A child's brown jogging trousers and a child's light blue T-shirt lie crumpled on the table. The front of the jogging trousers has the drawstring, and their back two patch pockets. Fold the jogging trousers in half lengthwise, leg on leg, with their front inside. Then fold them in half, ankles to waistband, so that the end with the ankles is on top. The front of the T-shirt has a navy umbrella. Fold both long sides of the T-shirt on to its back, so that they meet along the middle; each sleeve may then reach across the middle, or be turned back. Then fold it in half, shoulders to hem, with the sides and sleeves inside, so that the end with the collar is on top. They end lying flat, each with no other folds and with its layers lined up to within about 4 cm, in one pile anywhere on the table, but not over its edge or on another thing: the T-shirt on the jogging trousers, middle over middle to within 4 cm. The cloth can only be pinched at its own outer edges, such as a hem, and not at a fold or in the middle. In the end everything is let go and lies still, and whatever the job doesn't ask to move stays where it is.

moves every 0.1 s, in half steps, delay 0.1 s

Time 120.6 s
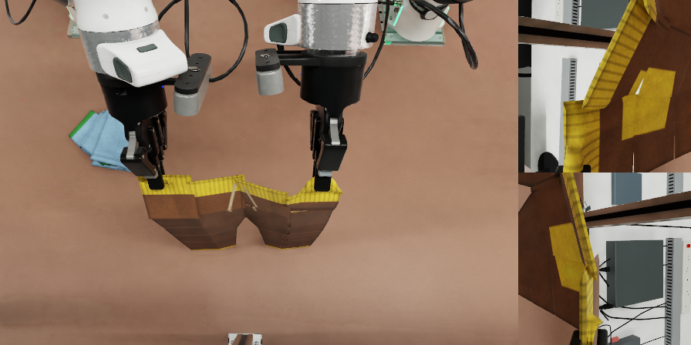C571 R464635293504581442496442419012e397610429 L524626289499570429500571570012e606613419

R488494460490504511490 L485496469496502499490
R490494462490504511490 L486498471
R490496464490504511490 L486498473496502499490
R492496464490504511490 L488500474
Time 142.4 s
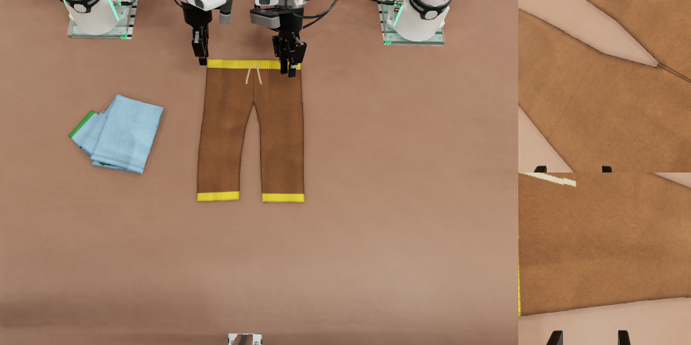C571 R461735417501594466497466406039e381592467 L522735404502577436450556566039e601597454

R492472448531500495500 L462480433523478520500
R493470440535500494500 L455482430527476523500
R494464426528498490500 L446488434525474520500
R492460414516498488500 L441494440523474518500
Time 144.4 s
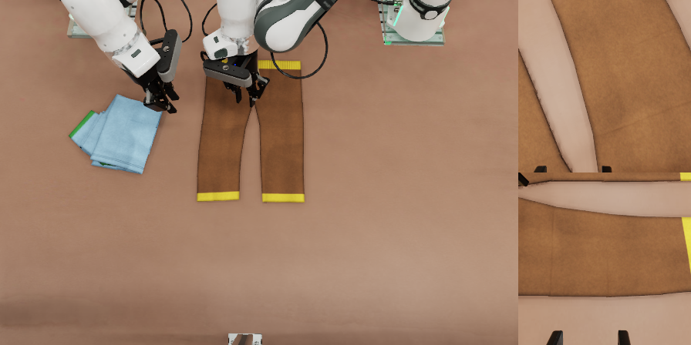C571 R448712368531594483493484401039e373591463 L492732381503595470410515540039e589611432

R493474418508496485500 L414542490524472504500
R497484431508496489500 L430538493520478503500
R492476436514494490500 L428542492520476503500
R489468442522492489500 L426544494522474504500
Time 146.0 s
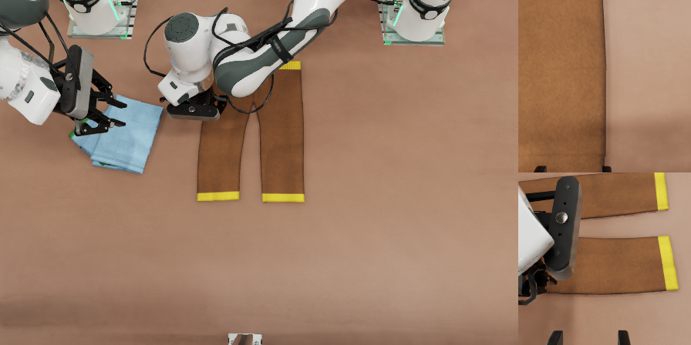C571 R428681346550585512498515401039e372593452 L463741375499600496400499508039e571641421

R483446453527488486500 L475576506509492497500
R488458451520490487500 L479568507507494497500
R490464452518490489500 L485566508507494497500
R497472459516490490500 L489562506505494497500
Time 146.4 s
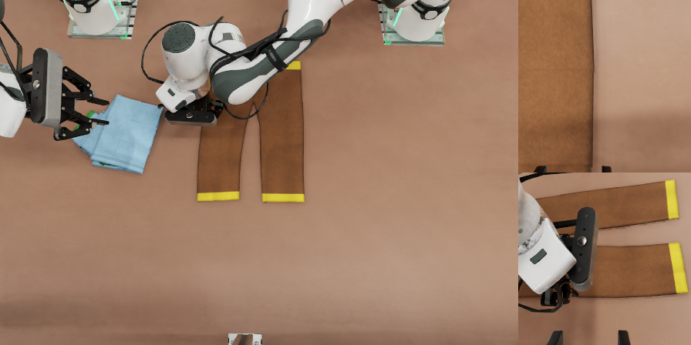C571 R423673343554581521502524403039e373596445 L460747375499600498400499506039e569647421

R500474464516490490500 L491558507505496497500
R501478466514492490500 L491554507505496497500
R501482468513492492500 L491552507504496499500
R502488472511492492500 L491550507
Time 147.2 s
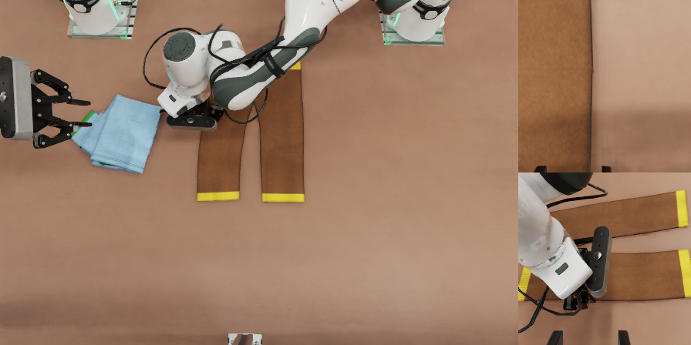C571 R418665338557577530506532406039e374600436 L460752375499600499400499506039e567651420

R509496479509494493500 L491544507
R511502480509496495500 L491542507
R513506482507496495500 L491540507
R517506484507496495500 L491538507
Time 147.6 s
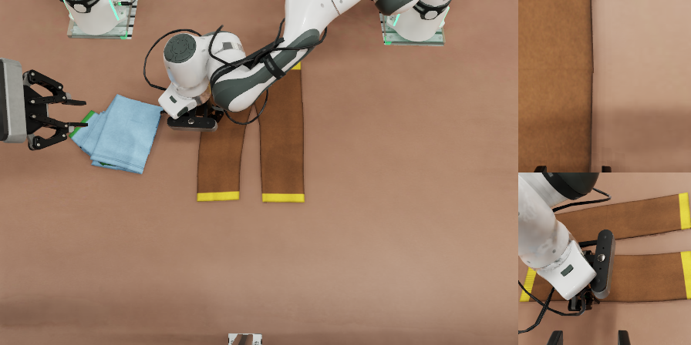C571 R417663337558576531507534406039e374601433 L460753375499600499400499506039e567651420

R516506486507496495500 L491536507
R516506486507496495500 L489532504
R510508485505496497500 L489520502
R507508485 L490506496
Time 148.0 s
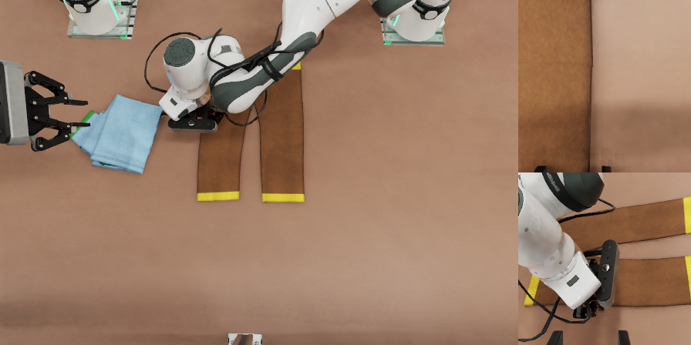C571 R419663337559574533508536407039e374602432 L460758376500600500400500505039e566654421

R504504488 L497498495
R501500494 L504500499
R500494500 L506500499
R497494504 L508500501
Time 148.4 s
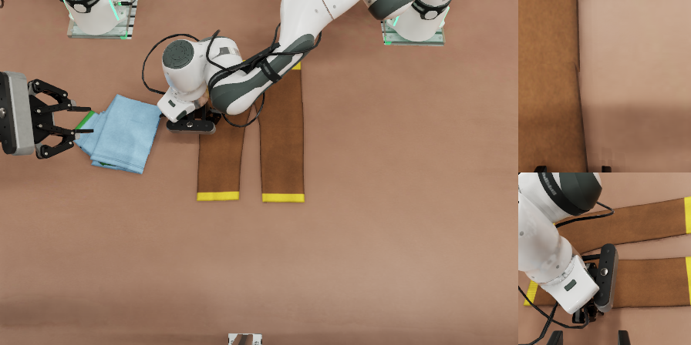C571 R420665335558573535509537408039e375604428 L458758376499600500400499504039e565656421

R497494506 L506500501
R499498506 L506500501
R499498506 L504500501
R501498506 L504500501
R501498506 L504500501
R501498506
R501498506
R501500506
R501500506
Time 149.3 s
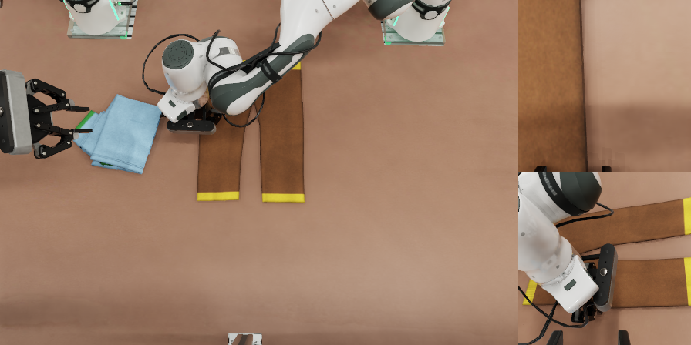C571 R419664335558573535509536407039e375604428 L459758376500600500400500504039e565656421

R501502506
R501502504
hold
hold
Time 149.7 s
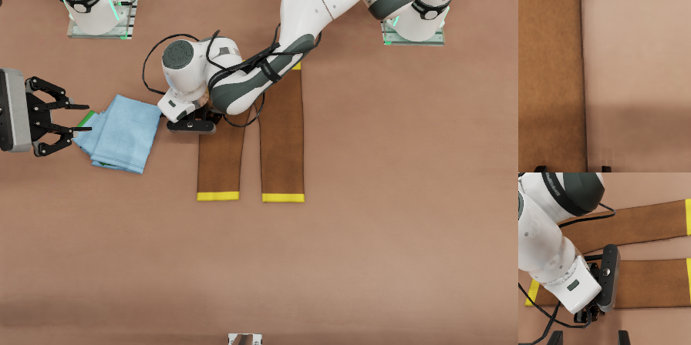C571 R419664336559573535510537407039e375604429 L459758376500600500400500504039e565656421

R503502496
R503502496
R501502496
R501502496
R501502496
R501502496
hold
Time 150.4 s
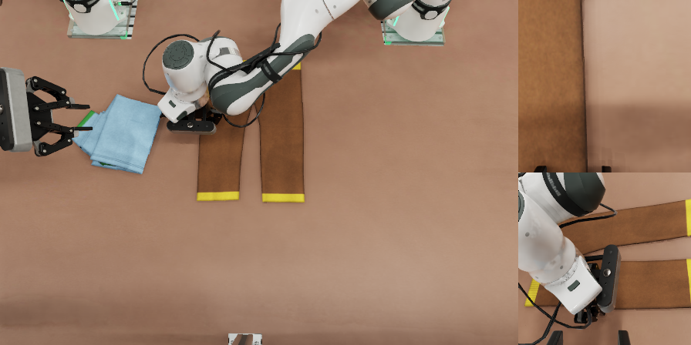C571 R419664336559573535510536407039e375604429 L459758375500600500400500504039e565656421

hold
hold
hold
hold
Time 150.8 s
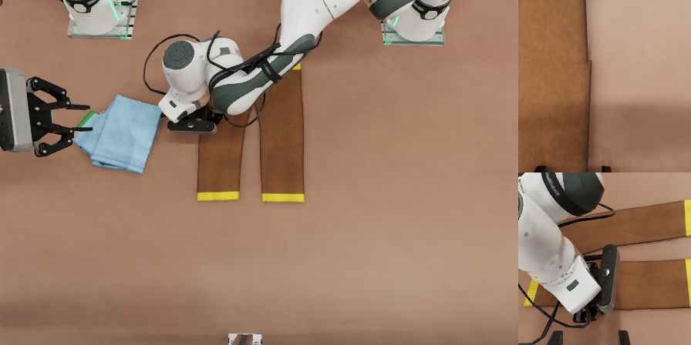C571 R419664336559573534510536407039e375604429 L460758376500600500400500504039e565656421

hold
hold
L496498501500500500462
L494498501500500500462
L494498501500500500462
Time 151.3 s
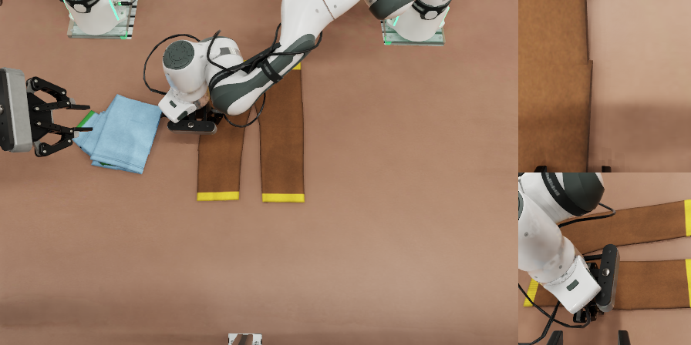C571 R419664336559573534510536407039e375604429 L459758376500600500400500504031e565656421

L496502501500500500477
L496502499500500500489
L496502499500500500489
L496502499500500500489
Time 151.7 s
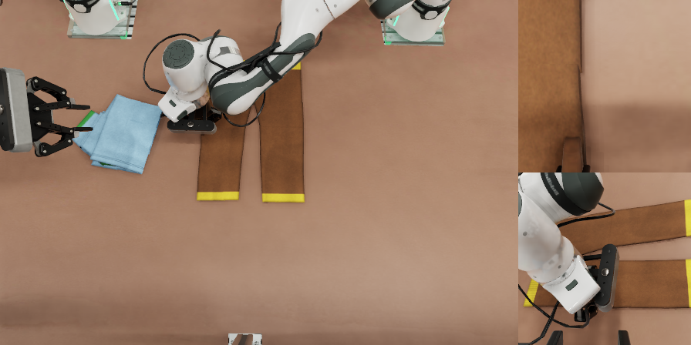C571 R420664336559573534510536407039e375604429 L459758376500600500400500504012e565655421

L496502499
L496502499
L496502499
L496502499
L496502499
L496502499
L496502499
L496502497
L496502497
hold
L506478499498500510490
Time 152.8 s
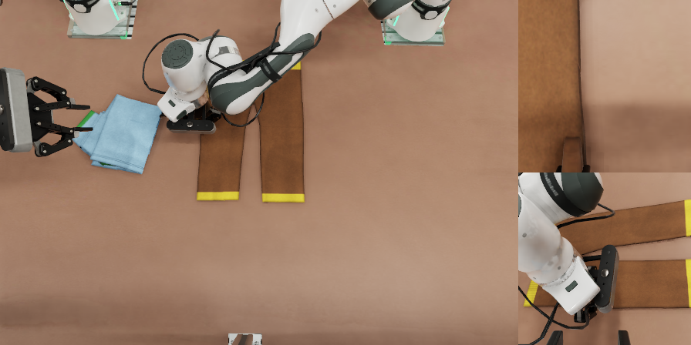C571 R420664336559573534510536407039e375604429 L459758376500600500400500504012e565656421

L514454498499500520490
L531434499499498534490
L554414505499498542490
L581404511501500545490
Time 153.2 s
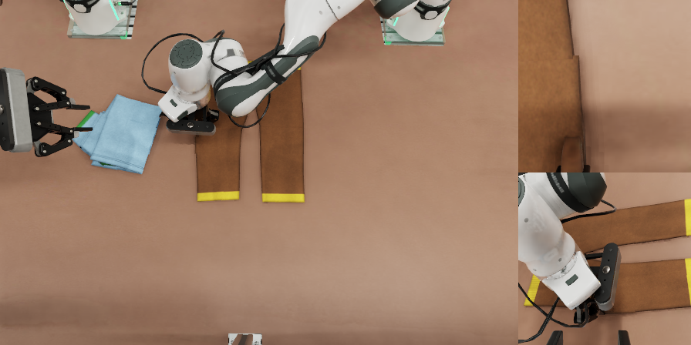C571 R419664336559573535510536407039e375604429 L455755374487599499401488504012e569651419

L600404518501500545490
L611412526501500545490
L614420533499500544490
L620426536499502544490
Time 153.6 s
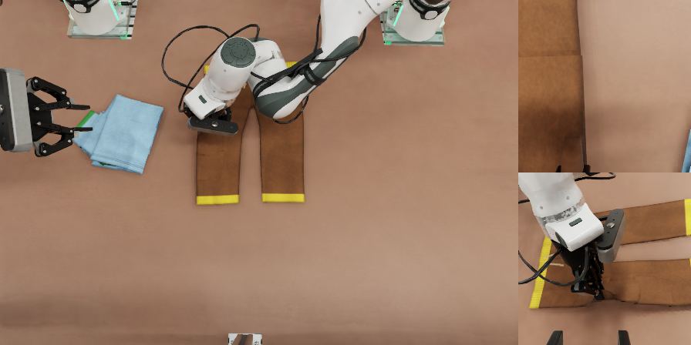C571 R419664336559573535510536407039e375604429 L461744371462592499408462502012e585634412

L624426536499502546490
L628426535499500546490
L632426534499500546490
L634436534500500540490
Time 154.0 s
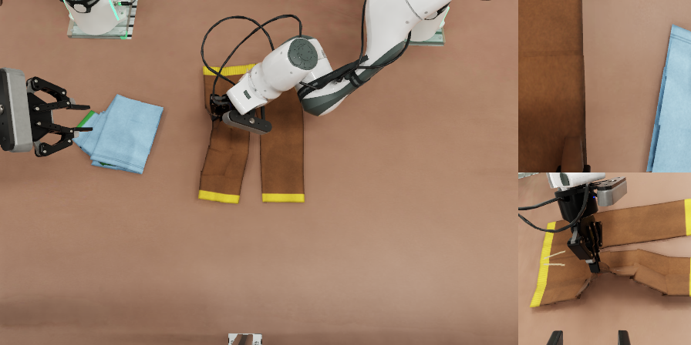C571 R419664336559573535510536407039e375604429 L473733371439579499421439502012e605626406

L628446537500500536490
L599462538501502531490
L591468541499504530490
L586470542499504530490
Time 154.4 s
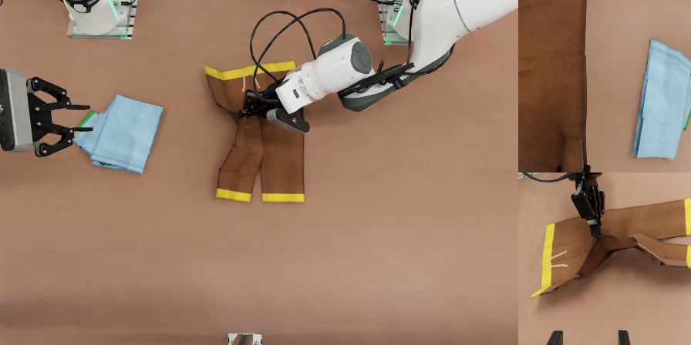C571 R419664336559573535509536407039e375604429 L491727369426568497432426500012e628627401

L578470543499504528490
L586476542500504526490
L592482543498506524490
L582484544498506522490
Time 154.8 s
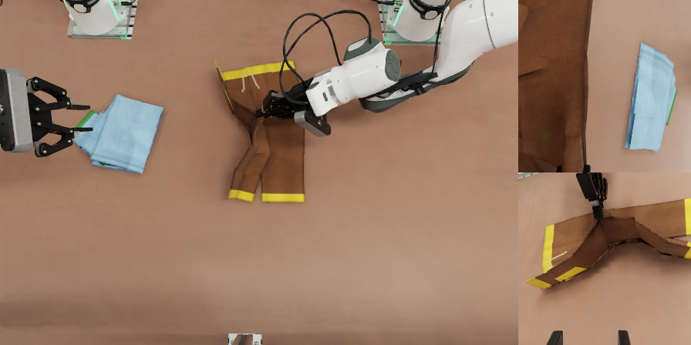C571 R419664336559573535509536407039e375604429 L502726369419559497441419499012e645634399

L584492544499504518490
L586498546499504516490
L575500549498506512490
L575514551498506510490
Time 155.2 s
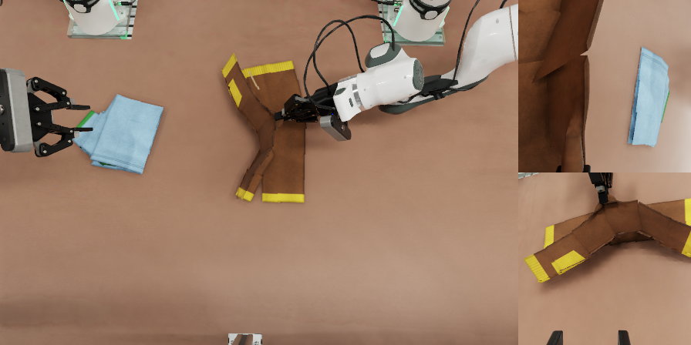C571 R419664336559573535509536407039e375604429 L515728368416553497447416498012e661643400

L575530551499506508490
L565530549499506506490
L559540550499506506490
L549540548499506506490
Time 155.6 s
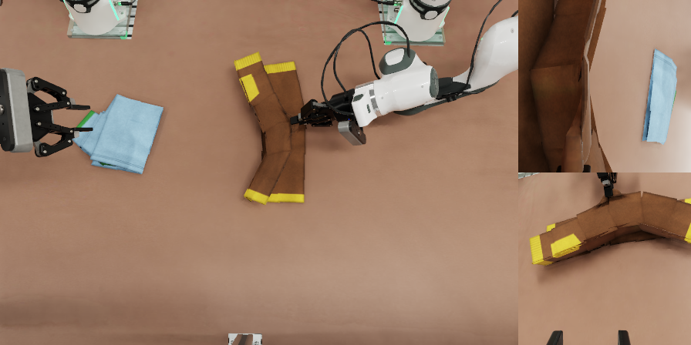C571 R419664336559573535509536407039e375604429 L525735368415552497448415498012e671650403

L543538547499506504490
L527518547499506504490
L521518546499506504490
L519524546
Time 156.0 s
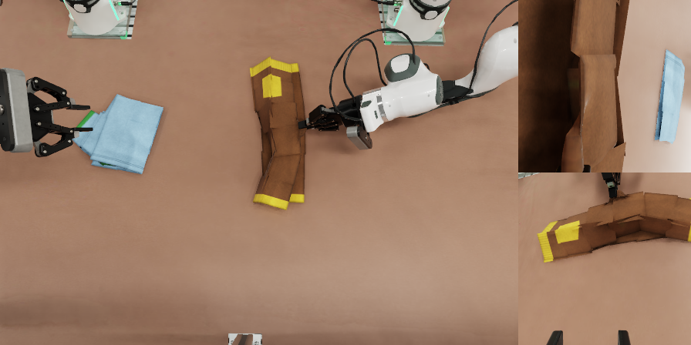C571 R419664336559573535509536407039e375604429 L530742368413550496450413498012e676657404

L519530546
L519532544
L518528539
L511514534
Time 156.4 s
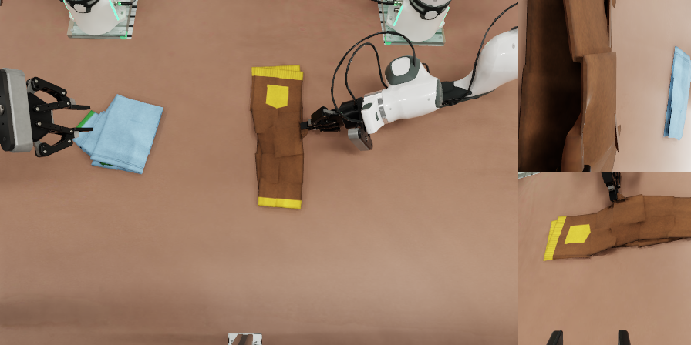C571 R419664336559573535509536407039e375604429 L533748370414550497450414498012e678661404

L505500531
L501496529
L501496529
L501492529
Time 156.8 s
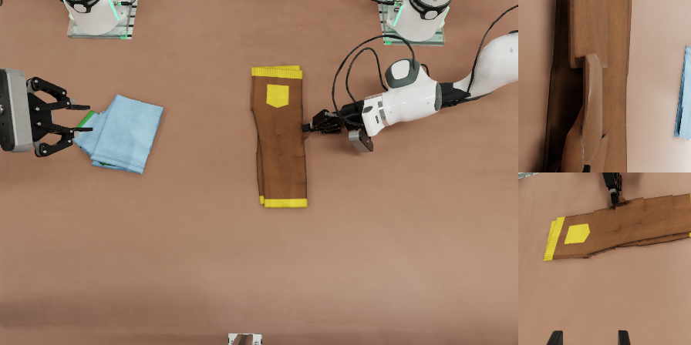C571 R419664336559573535509536407039e375604429 L534752371414551498449414497012e679663404

L499488528
L499482530
L497480530
L499480530
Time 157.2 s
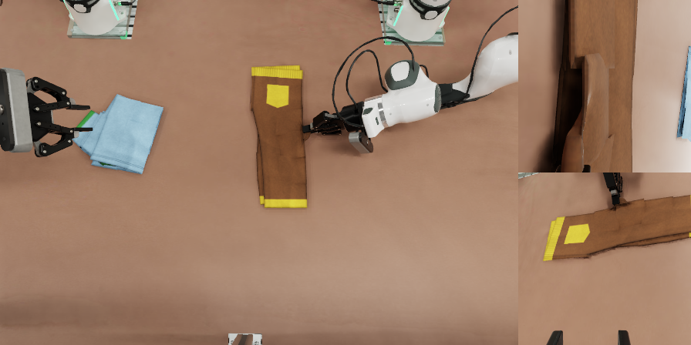C571 R419664336559573534509536407039e375604429 L534753371414551498449414497012e679664404

L499480530
L499480528
L502484525
L505486519
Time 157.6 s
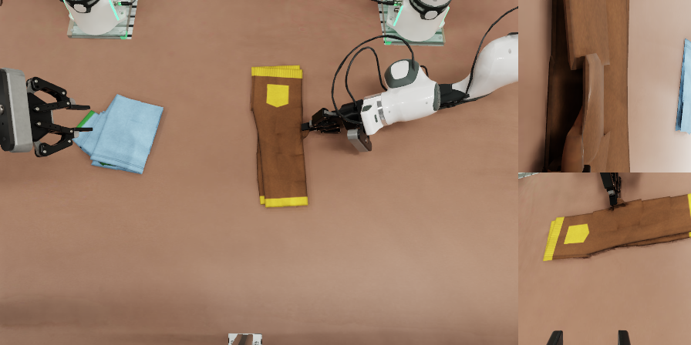C571 R419664336559573534509536407039e375604429 L533752373413550499450413500012e679664405

L509488509
L508492501
L505494497
L501496496
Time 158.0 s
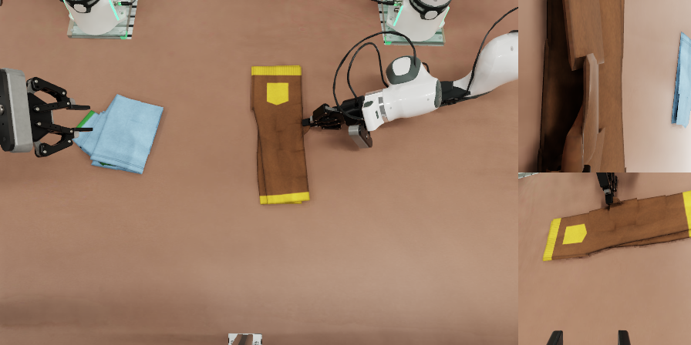C571 R419664336559573535509536407039e375604429 L534751375413549499451413500012e680664406

L499498496
hold
L500504498
L502506498
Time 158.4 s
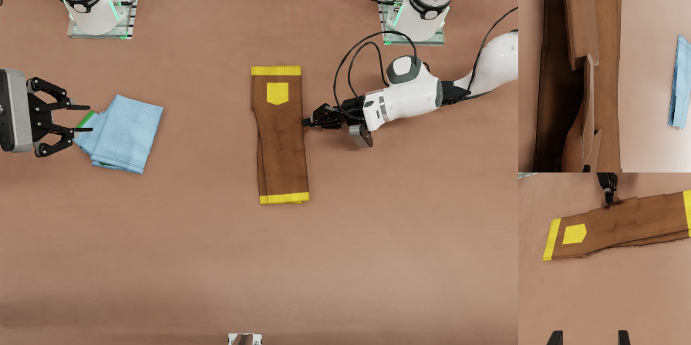C571 R419664335559573534509536407039e375604429 L534750374413549499451413499012e681664406

L500506500
L500504500
L498504502
L500504502
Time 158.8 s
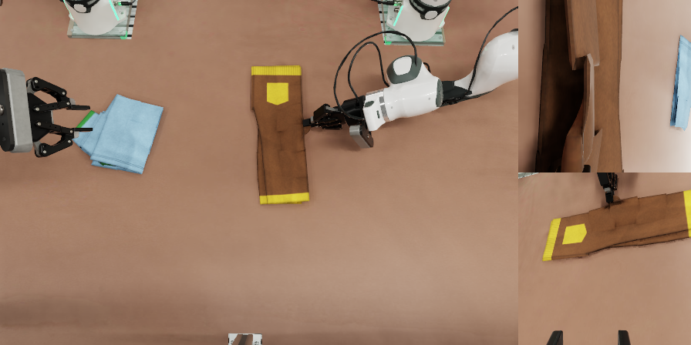C571 R419664335559573534509536407039e375604429 L534750374413550499450413500012e680663406

L500504500
L500504500
L502504498
L502504498
hold
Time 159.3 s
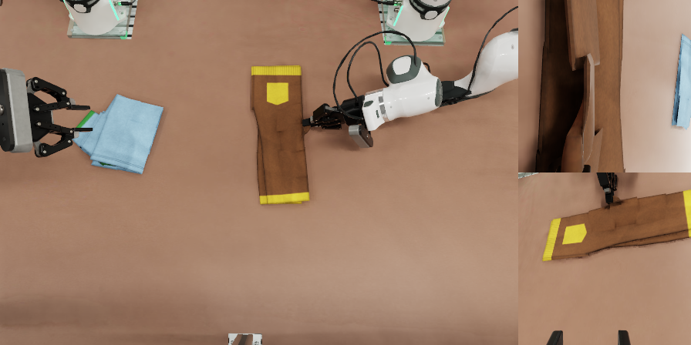C571 R419664335559573534509536407039e375604429 L534750374413550499450413500012e680663405

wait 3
L497500495
L495500493500504500490
L491500491500508500490
L490500488500510500490
L488498484500512500490
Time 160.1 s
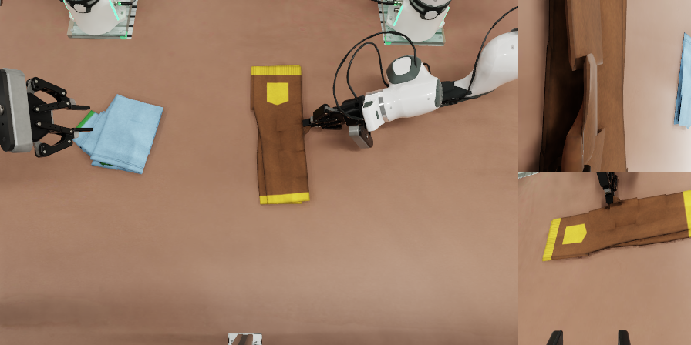C571 R419664335559573534509536407039e375604429 L534751374414551500449414500012e680663405

L487496482500512502490
L488496486499510504490
L488494488499508506490
L489494492499504506490
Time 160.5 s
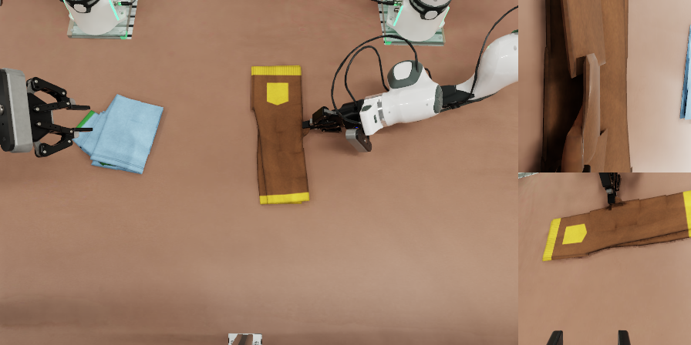C571 R419664335559573534509536407039e375604429 L534751373415553504447415502012e679662405

L489494494499504508490
L489494494499504508490
L489494494499504508490
L489494494501502508490
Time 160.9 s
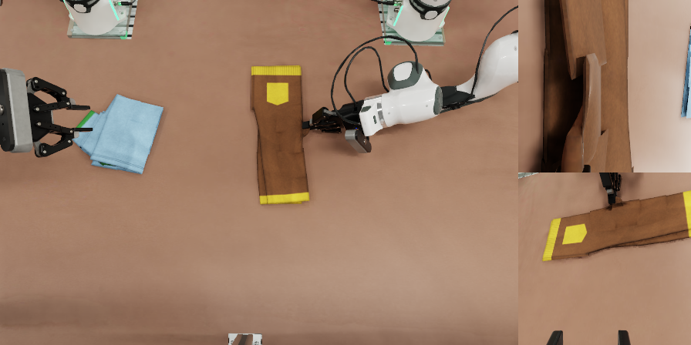C571 R419664335559573534509536407039e375604429 L534751373415553504447415503012e680663405

L491494494501500506490
L494494497
hold
hold
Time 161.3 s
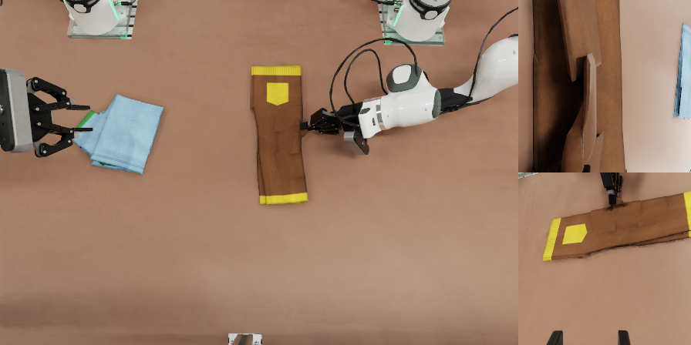C571 R419664335559573534509536407039e375604429 L532750372414550505450413503012e680666405

L504500503
L504502503
L504502503
L504502503
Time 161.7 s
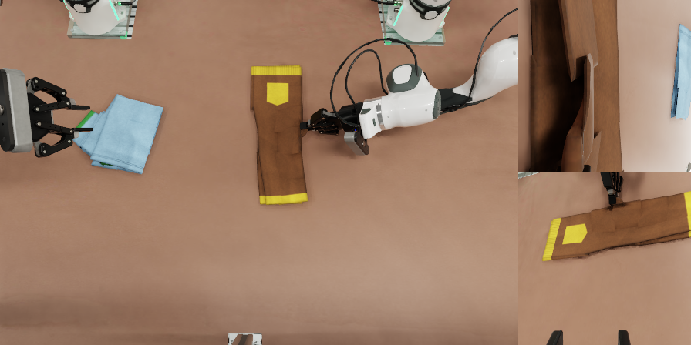C571 R419664335559573534509536407039e375604429 L532750372413549505451413503012e681667406

L504502503
L504502503
L504502503
L504502503
L504502503500502498527
L504502503500502498527
L504500501500500498527
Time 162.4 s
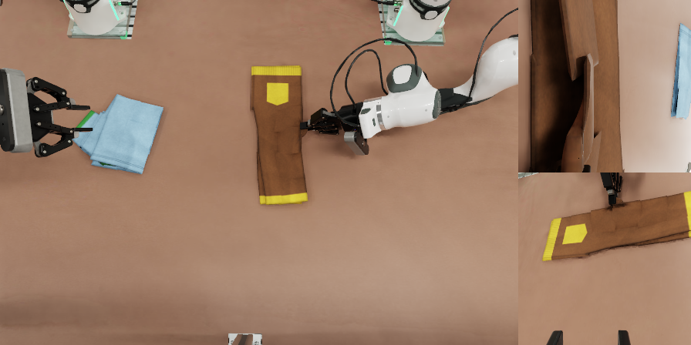C571 R419664335559573534509536407039e375604429 L532750372413549505451413503016e681667406

L504500499500500498518
hold
hold
hold
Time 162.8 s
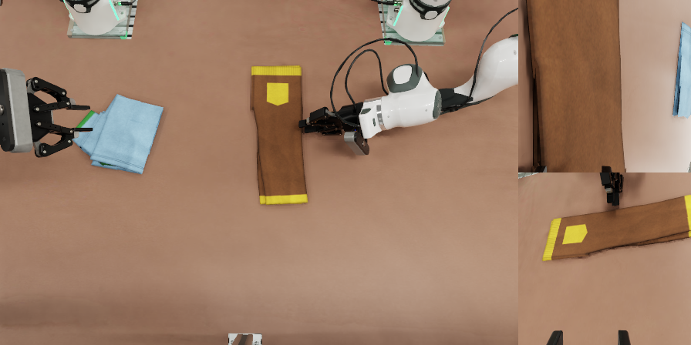C571 R419664335559573534509536407039e375604429 L533750372414550505450413503039e681666406

hold
hold
hold
hold
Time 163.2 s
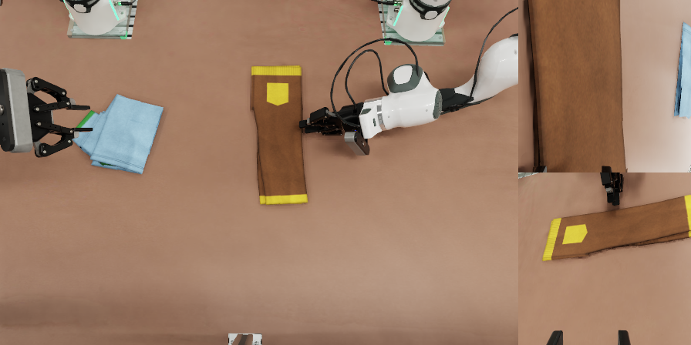C571 R419664335559573534509536407039e375604429 L533750372414550505450414503039e681666406

hold
L521478495
L544458489
L546446481489508492500
L540446476480514485500
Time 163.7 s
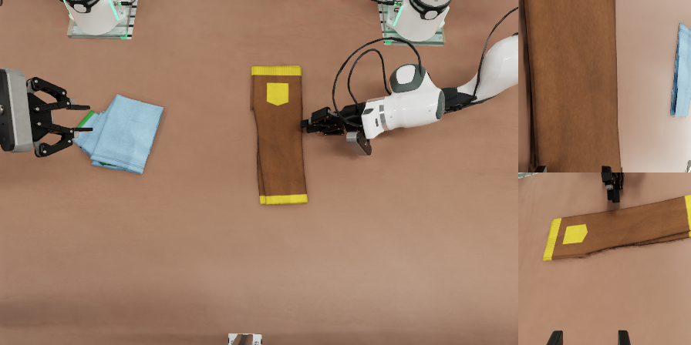C571 R419664336559573535509536407039e375604429 L535747371414550506450413503039e682664407

L523452471469522477500
L507456469462526470500
L496460463459530467500
L492462452455530464500
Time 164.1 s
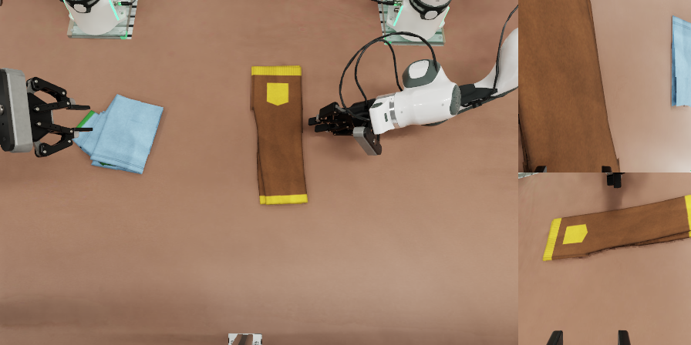C571 R419664336559573535509536407039e375604429 L538738368418557508445418517039e683654411

L489468442453532464500
L489470431453530464500
L487474419455532464500
L486474409457534467500
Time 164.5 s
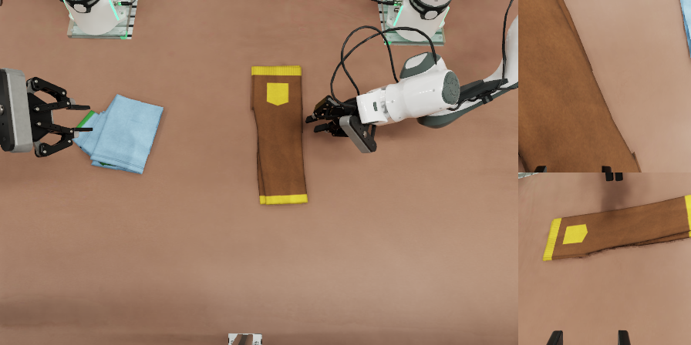C571 R419664336559573535509536407039e375604429 L536732365430571509438433540039e674639410

L484482398457536467500
L481490392458536469500
L478498387462538470500
L476502387464538470500
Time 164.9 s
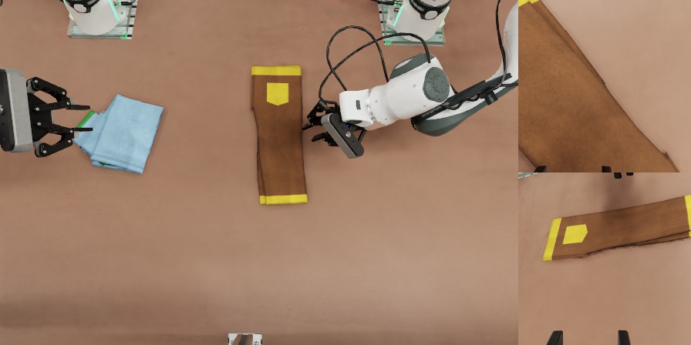C571 R419664336559573535509536407039e375604429 L534729357443582508438451561039e663631408

L478506385466540470500
L480508385468540471500
L482514386469542469500
L482518384471542469500
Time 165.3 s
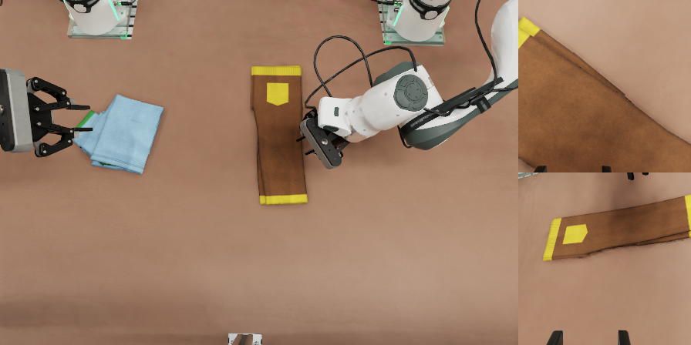C571 R419664336559573535509536407039e375604429 L530729347457590508447468578039e652629403

L484526386473542469500
L485532390475542468500
L487542395479542468500
L486552398481544469500
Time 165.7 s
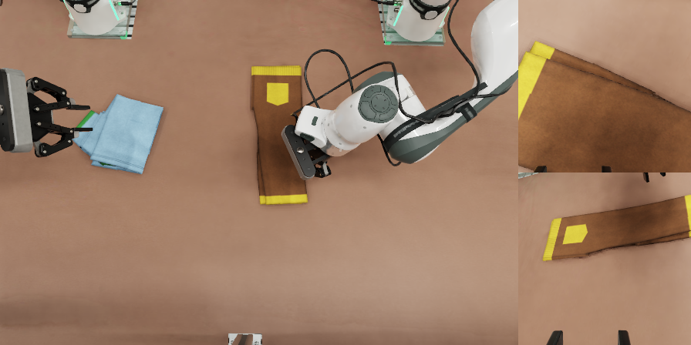C571 R419664336559573535509536407039e375604429 L527730337473596506462484591039e639631399

L485564402485544469500
L485576406487544469500
L486590413488542472500
L487598417490540472500
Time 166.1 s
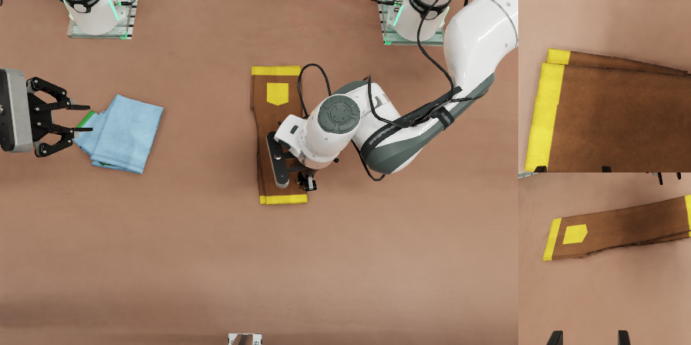C571 R419664336559573535509536407039e375604429 L525732329489599503483495598039e625635397

L493608428493526481500
L498610437496514487500
L503606446497506493500
L510588451497502495500
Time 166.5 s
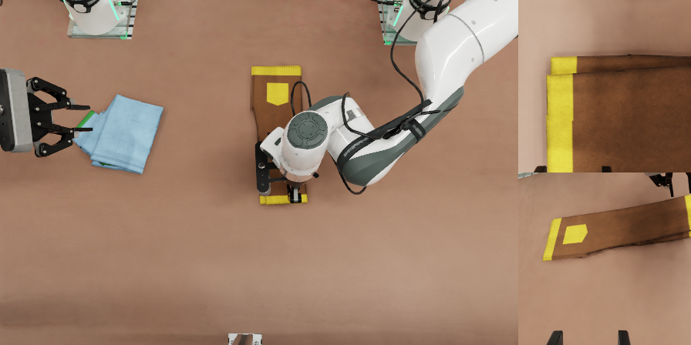C571 R419664336559573535509536407039e375604429 L522741324498600502496498600039e615642394

L513578458495502495500
L510570461494502497500
L508568463492502497500
L506568464492502497500
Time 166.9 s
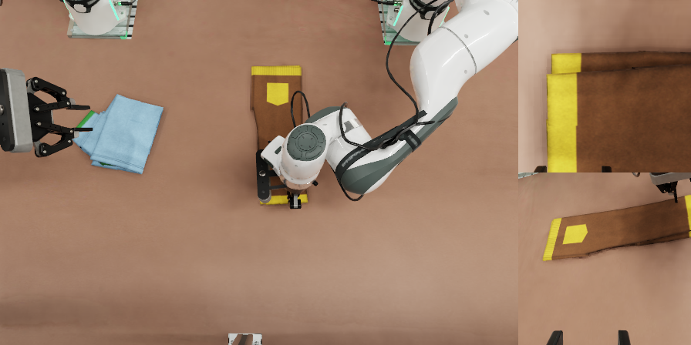C571 R419664336559573535509536407039e375604429 L523747322498600503496497600039e613647393

L505568466492502497500
L505570466492502497500
L505570466492502497500
L505568466492502497500
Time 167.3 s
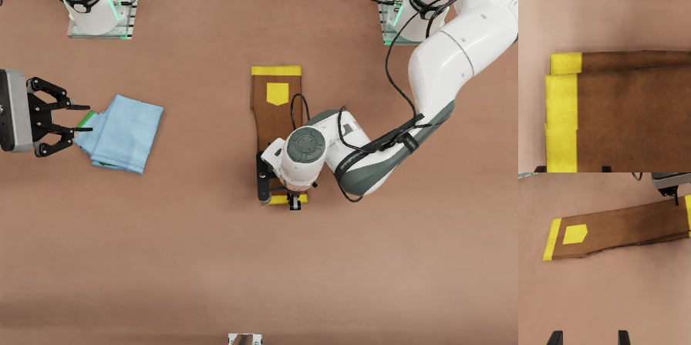C571 R419664336559573535509536407039e375604429 L523750322498600503496497600039e613648393

L505562466492502497500
L505554466492502497500
L505550466493502495500
L505548466493502495500
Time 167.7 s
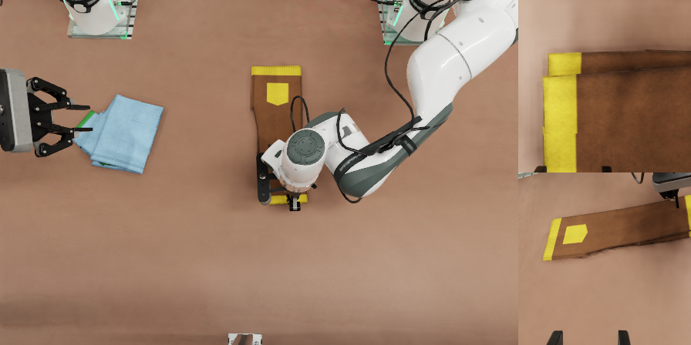C571 R419664336559573535509536407039e375604429 L523752322498600503496497600039e613649392

L504544472494502497500
L501536482
L500522488
L501506494
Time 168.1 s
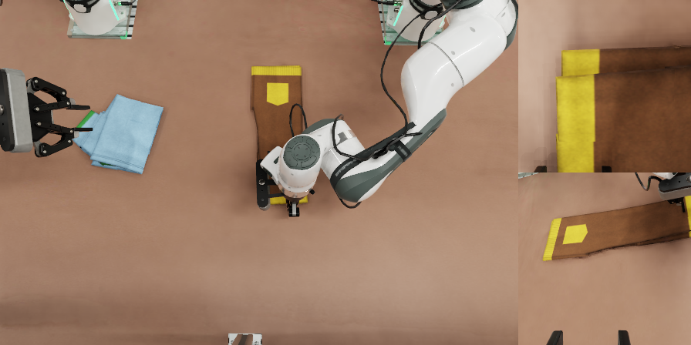C571 R419664336559573535509536407039e375604429 L523757319500600500497500600039e611653392

L503502496
L504504499
L504502499
L504502499
